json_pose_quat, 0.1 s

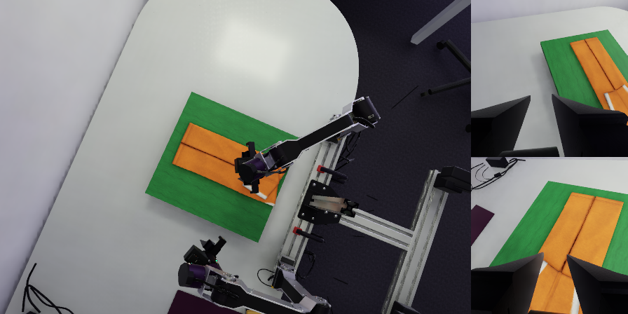R 287 6 185, 40 29 -87, 43 -90 -11, 39. L 326 283 231, 45 -14 -88, -33 -94 -1, 37. Camera 295 61 1222, 3 -9 -100, -93 -36 1
{"right": {"position": [0.287, 0.006, 0.185], "rotation": [0.105, -0.946, -0.201, -0.231], "gripper": 0.039}, "left": {"position": [0.326, 0.283, 0.231], "rotation": [0.034, 0.956, -0.166, 0.239], "gripper": 0.037}}

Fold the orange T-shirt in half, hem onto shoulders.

{"right": {"position": [0.288, 0.004, 0.186], "rotation": [0.108, -0.945, -0.199, -0.234], "gripper": 0.040}, "left": {"gripper": 0.035}}
